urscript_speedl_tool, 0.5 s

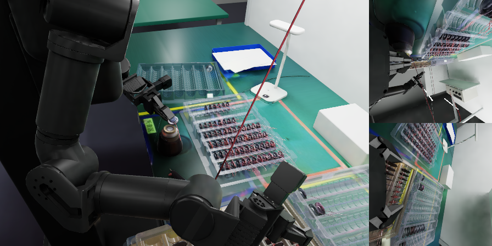R 240 571 370, 64 59 49, 61 -1 -79, 107. L -53 607 786, 68 16 -71, -1 -97 -22, 7. Camera 727, 0 63 78, 100 0 0

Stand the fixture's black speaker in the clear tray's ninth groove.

speedl(in_tool([0.000, 0.000, 0.000, 0.00, 0.00, 0.00]), a=5) # right
rq_move(0) # right
speedl(in_tool([0.095, 0.003, 0.033, 0.19, -0.46, 0.53]), a=5) # left
rq_move(255) # left
